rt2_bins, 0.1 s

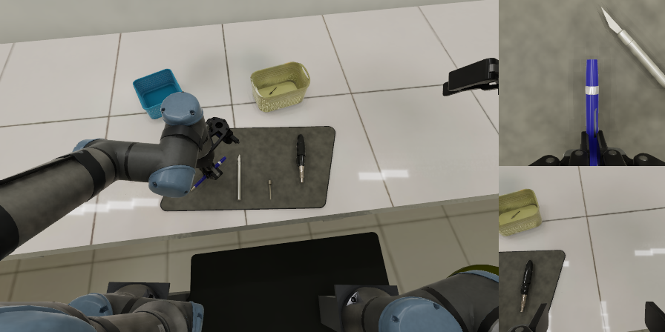R 371 -361 418, 46 0 -89, 1 -100 0, 87. L 381 134 46, 0 0 -100, -66 -75 0, 10. Camera 74 -1 748, 43 1 -90, 1 -100 -1

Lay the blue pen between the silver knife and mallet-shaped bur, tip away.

0 128 128 128 128 128 128 1 128 128 128 128 128 128 255
